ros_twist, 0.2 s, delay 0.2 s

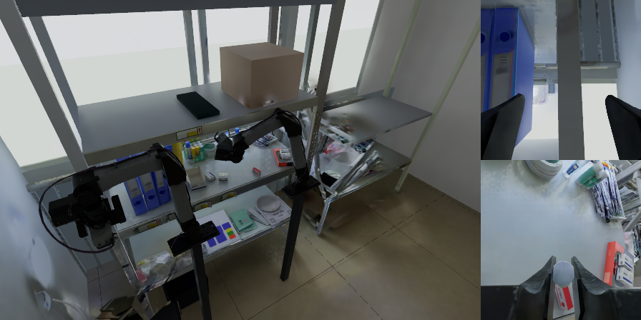R 291 -77 149, 87 -37 -32, -10 -78 62, 17. L 112 597 233, 48 2 -87, 1 100 2, 87. Camera -678 503 901, 69 -43 -58, -53 -85 0

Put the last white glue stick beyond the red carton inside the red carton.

right_twist: {linear: {x: -0.016, y: -0.117, z: 0.008}, angular: {x: 0.18, y: -0.05, z: -0.15}}
right_gripper: {position: 0.011}
left_twist: {linear: {x: 0.000, y: 0.000, z: 0.000}, angular: {x: 0.00, y: 0.00, z: 0.00}}
left_gripper: {position: 0.087}
